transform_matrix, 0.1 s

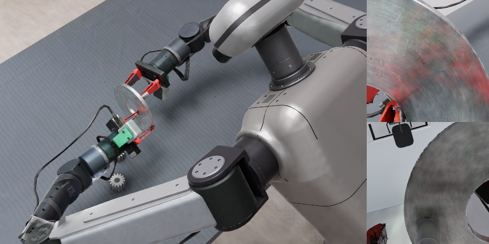R 470 32 174, -2 99 -17, -97 3 26, 59. L 385 75 155, -1 -100 0, -86 1 -50, 44. Camera -291 652 1247, 43 -46 -78, -73 -68 0
right matrix: -0.260 -0.966 -0.018 0.470 -0.169 0.027 0.985 0.032 -0.951 0.259 -0.171 0.174; gripper: 0.059
left matrix: -0.505 -0.863 -0.012 0.385 0.003 0.012 -1.000 0.075 0.863 -0.505 -0.003 0.155; gripper: 0.044

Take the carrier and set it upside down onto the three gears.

right matrix: -0.264 -0.964 -0.013 0.471 -0.174 0.034 0.984 0.015 -0.949 0.262 -0.176 0.172; gripper: 0.060
left gripper: 0.000
